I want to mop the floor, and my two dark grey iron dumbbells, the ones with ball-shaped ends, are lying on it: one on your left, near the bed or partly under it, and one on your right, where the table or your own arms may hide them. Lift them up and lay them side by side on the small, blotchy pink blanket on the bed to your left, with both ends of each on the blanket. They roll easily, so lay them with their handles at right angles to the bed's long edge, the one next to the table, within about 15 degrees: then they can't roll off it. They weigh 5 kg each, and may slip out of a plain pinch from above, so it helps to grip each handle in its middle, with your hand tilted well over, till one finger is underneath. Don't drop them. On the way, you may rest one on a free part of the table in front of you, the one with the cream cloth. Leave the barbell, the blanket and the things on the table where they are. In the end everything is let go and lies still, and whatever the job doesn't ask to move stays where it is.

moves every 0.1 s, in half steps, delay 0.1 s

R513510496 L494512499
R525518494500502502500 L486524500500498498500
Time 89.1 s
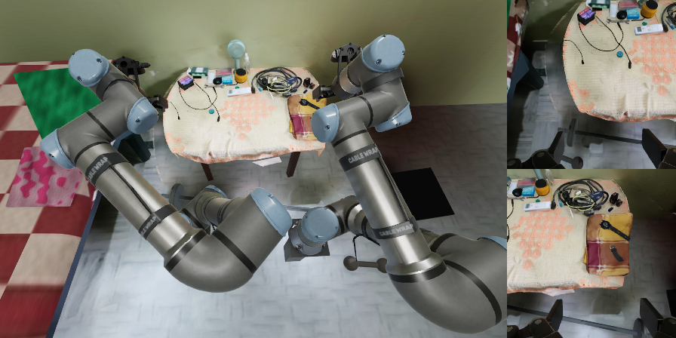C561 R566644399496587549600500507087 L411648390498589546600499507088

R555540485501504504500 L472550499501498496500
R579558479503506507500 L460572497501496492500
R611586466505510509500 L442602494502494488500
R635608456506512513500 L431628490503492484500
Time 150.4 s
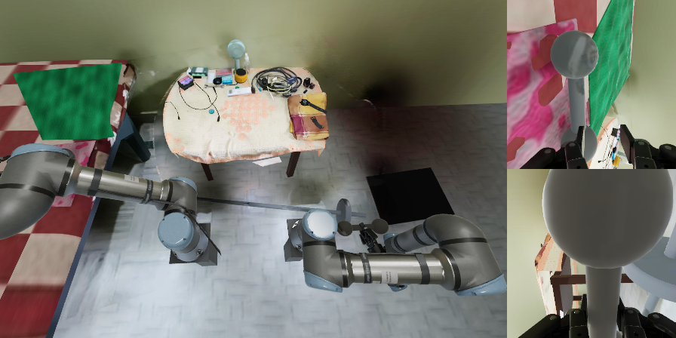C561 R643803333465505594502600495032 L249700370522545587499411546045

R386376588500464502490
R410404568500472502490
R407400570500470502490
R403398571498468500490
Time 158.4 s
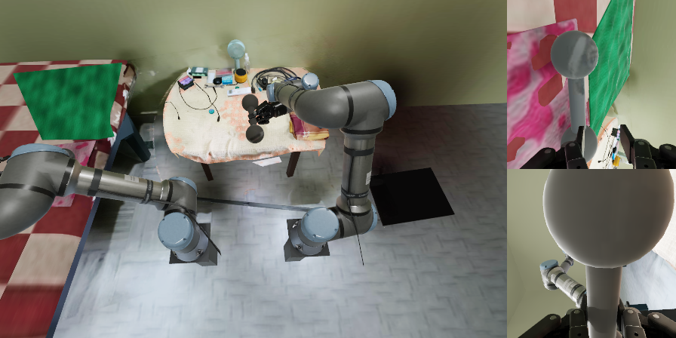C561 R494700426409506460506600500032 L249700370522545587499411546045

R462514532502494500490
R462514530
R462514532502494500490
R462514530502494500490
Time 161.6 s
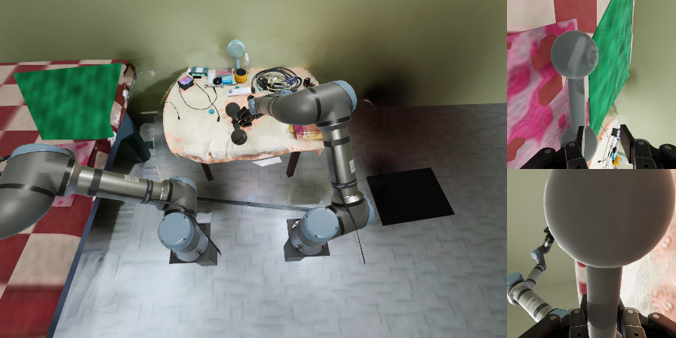C561 R472731443414518452519598503032 L249700370522545587499411546045

R495512507
R495510507503502496490
R495506505
R495504505503500496490
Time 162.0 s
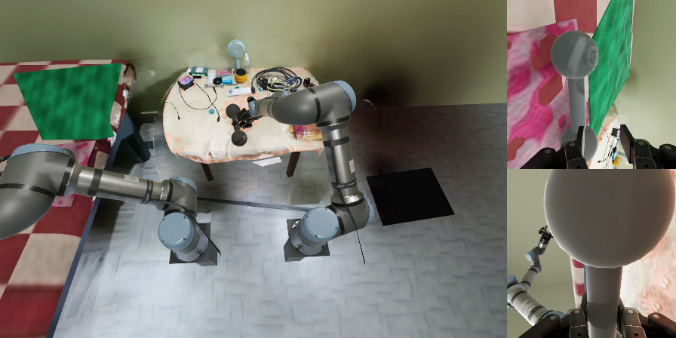C561 R472734443415521452522597503032 L249700370522545587499411546045

R495504505503500494490
R495506503503500492490
R495506503503500492490
R496506501503500492490
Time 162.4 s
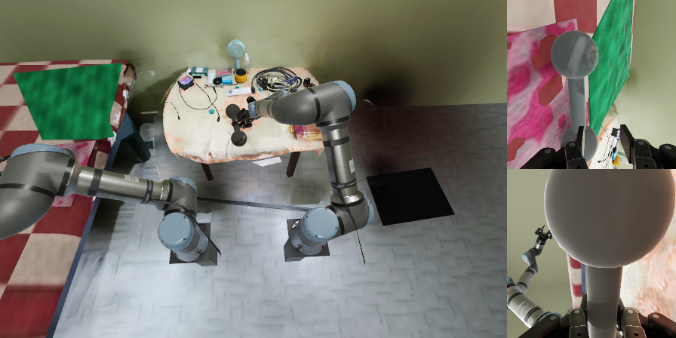C561 R472735444415524453525597504032 L249700370522545587499411546045

R496506501503500492490
R494506499503500492490
R494506499503500494490
R494506499501502494490
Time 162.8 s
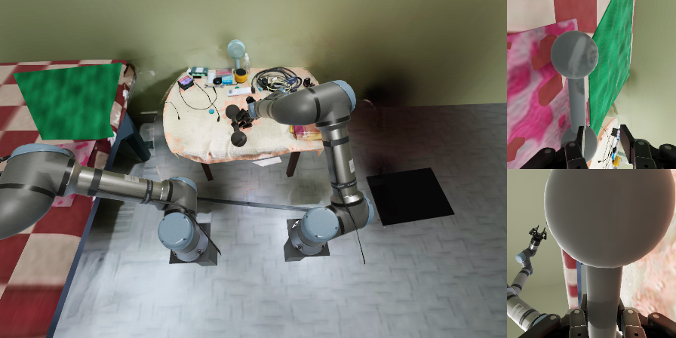C561 R472736444416527453528596506032 L249700370522545587499411546045

R494506499501502494490
R494506499501502494490
R492506497501500494490
R492506497501500494490
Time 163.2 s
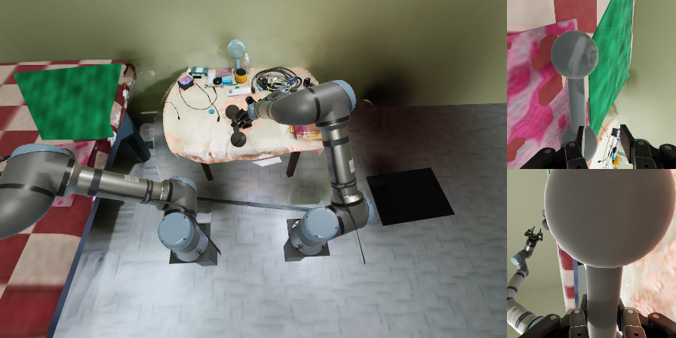C561 R471736444417530453531595506032 L249700370522545587499411546045

R492508497501500494490
R494508497501500494490
R494506497
R494504497
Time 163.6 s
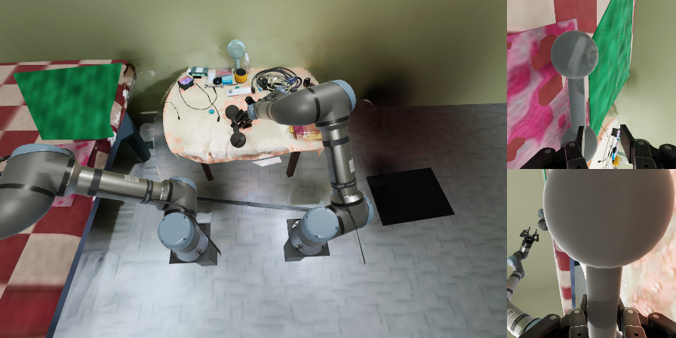C561 R471737444417532454533594507032 L249700370522545587499411546045

R496504497
R496504497
R500500500
hold
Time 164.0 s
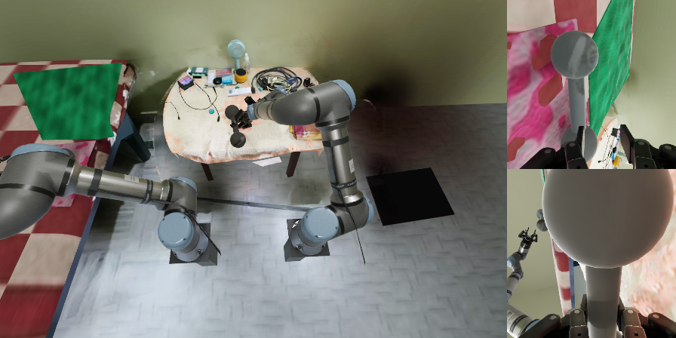C561 R471737444418533454534594507032 L249700370522545587499411546045

R502498500
R500498502
R499498504
R497498506
R495498505
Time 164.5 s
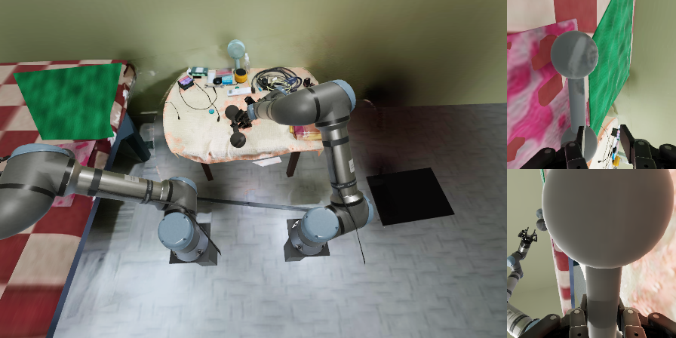C561 R471737444418533454534594507032 L249700370522545587499411546045

R493498505
R493498503
R494498501
R496498499
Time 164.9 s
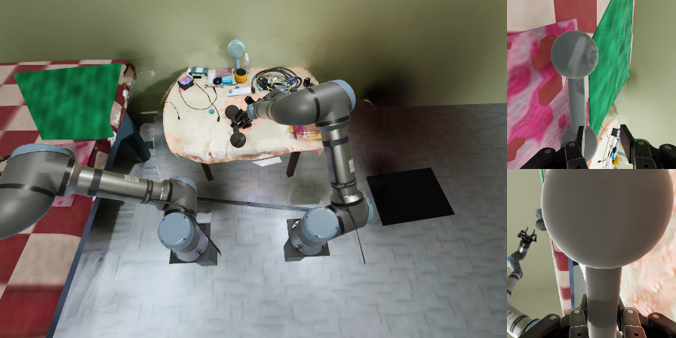C561 R471737444418534454535594507032 L249700370522545587499411546045

R496498497
R496498497
R496498497
R496498497
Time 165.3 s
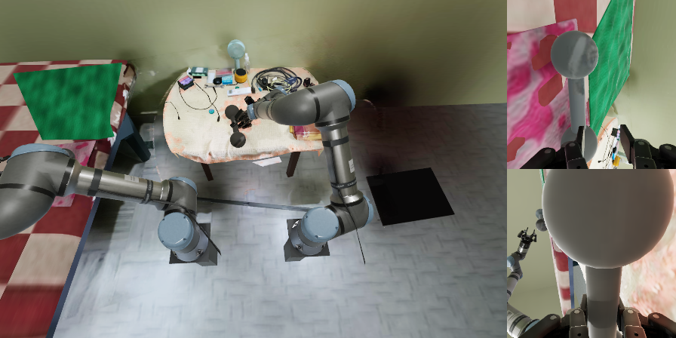C561 R471737444418534454534594507032 L249700370522545587499411546045

R496498497
R496498499
R496498499
R496498499
R496498499
R498502500502500486514 L516498503502502500540
R498504500505500470508 L532496505502504500540
R506502503505500472512 L569494512502508500540
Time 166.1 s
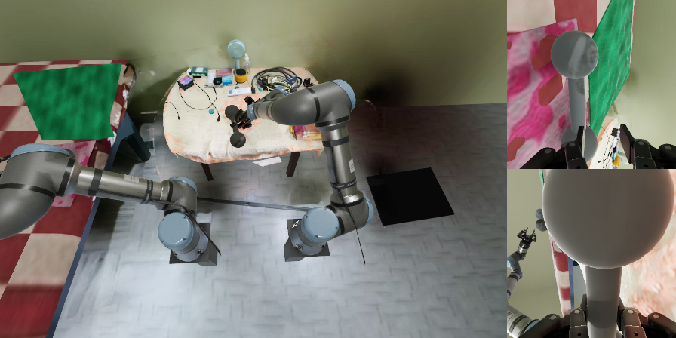C561 R471737444418535454536593507032 L250700370522545587499411546045

R511496506504502478512 L598490518500510500540
R528488517502502486512 L643488530500518500534
R539480523501502492500 L676488540500522502519
R559464536 L701490548500528502500
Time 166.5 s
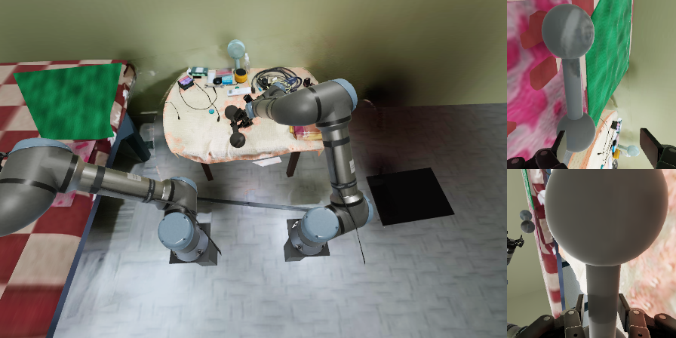C561 R472737444422543455545589509043 L260700372526544586501411546084

R575448547 L716492554500532502500
R588422553 L721496559500536500500
R598398559 L725500562500540500500
R587392551 L726506566500542500500
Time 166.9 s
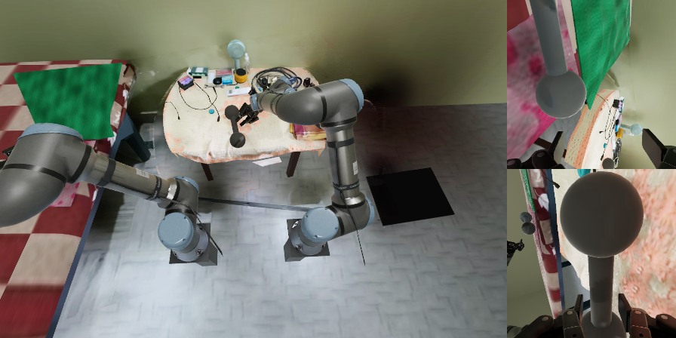C561 R480731449423545455546588508044 L285699378536545582507411545088

R574394543 L726508568500544500500
R554412531 L725514572502546500500
R539428523 L723516574502548500500
R524450514 L722520578502550500500
